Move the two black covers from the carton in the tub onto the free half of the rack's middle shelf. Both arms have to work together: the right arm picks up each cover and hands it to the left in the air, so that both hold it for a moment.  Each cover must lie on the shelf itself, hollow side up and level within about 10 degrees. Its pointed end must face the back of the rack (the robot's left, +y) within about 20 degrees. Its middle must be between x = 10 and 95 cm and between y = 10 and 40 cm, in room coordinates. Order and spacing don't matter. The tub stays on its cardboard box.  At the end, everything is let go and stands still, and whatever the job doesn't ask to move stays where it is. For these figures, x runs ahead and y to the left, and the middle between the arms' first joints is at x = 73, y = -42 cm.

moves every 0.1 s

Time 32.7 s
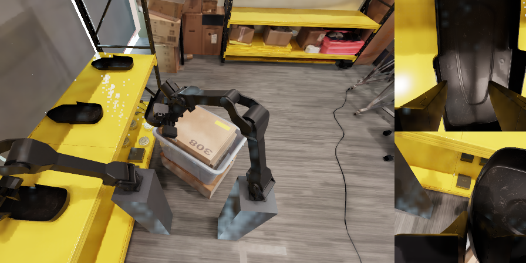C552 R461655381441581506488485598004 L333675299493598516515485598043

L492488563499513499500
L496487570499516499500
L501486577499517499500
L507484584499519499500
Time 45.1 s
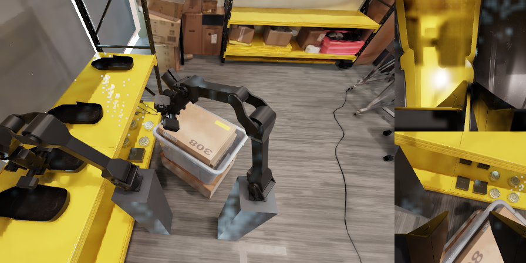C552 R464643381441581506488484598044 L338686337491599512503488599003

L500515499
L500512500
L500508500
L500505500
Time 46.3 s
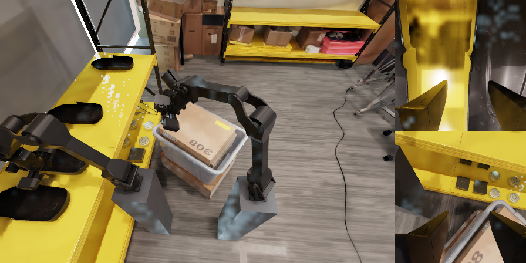C552 R464643381441581506488484598044 L338685336491599512503488599043

L502485498
L501491499
L501491498
L502489498
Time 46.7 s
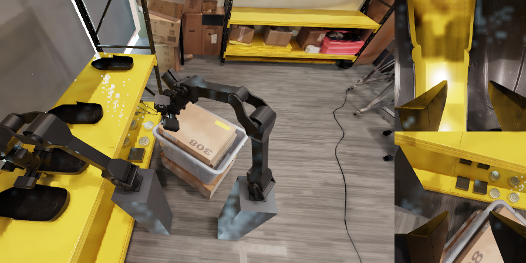C552 R464643381441581506488484598044 L339680336491599512503488599043

L502485498
L502485498
L502485498
L502491498
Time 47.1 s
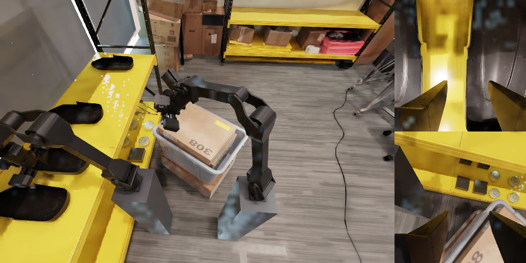C552 R464643381441581506488484598044 L339675335491599512503488599043

L501496499
hold
hold
hold
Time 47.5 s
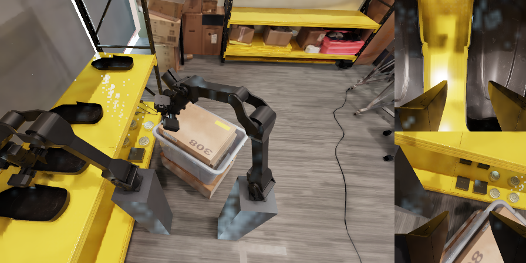C552 R464643381441581506488484598044 L339674335491599513503488599043

hold
hold
hold
hold
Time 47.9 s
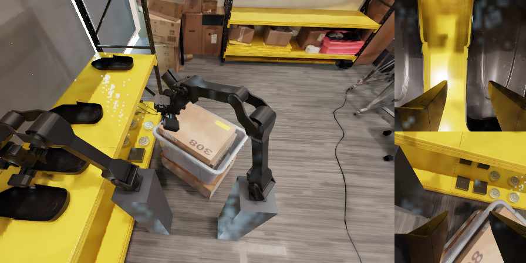C552 R464643381441580506488484598044 L340674335491599513503488599043

hold
hold
hold
hold
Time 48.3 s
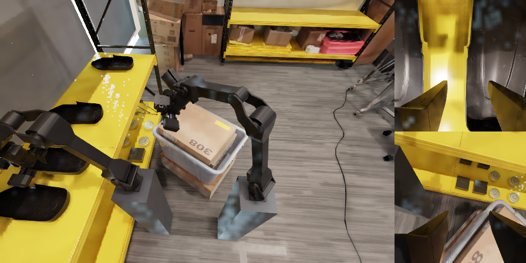C552 R464643381441581506488484598044 L340674335491599513503488599043

done
